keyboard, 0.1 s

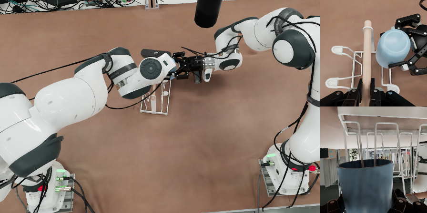R 17 1014 641, -99 4 -10, 10 -2 -99, 72. L -31 979 568, 2 90 44, 99 3 -11, 16. Camera 1153, -1 92 39, 100 1 0

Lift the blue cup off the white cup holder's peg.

R> r15 x40 L> x16
